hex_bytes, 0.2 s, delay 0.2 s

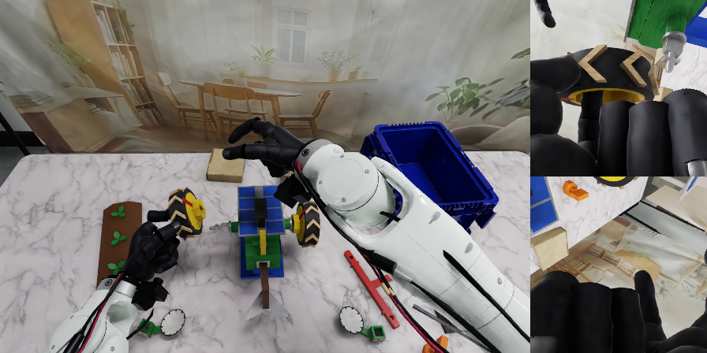R -54 399 430, -100 9 -3, -1 -39 -92, 57, tips -33 -119 203, -20 -190 200, -30 -137 94, -13 -136 82, 2 -128 80. L -167 514 365, 69 -62 38, 2 54 84, 13, tips -26 156 181, -17 165 176, -29 139 86, -18 136 76, 1 130 70. Camera 715, 0 73 68, 100 0 0

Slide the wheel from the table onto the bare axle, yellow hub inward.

80280180480080080057F80080080080080080080080080080080080080080080083B85E7AE7D38967FCF5A800800800800800800800800800800800800800800800
